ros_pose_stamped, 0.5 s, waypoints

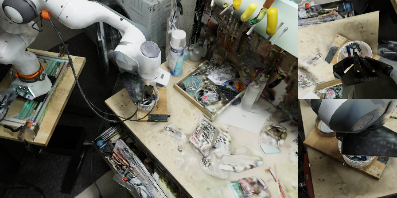R 616 -67 60, -8 10 -99, -64 76 13, 0. Camera 791 -768 1068, -13 56 -82, 98 22 0
pose: {position: {x: 0.6158, y: -0.0666, z: 0.0599}, orientation: {x: 0.341, y: -0.938, z: -0.060, w: 0.021}}
gripper: {position: 0.0000}

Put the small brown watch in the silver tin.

pose: {position: {x: 0.6142, y: -0.0665, z: 0.0409}, orientation: {x: 0.341, y: -0.938, z: -0.058, w: 0.015}}
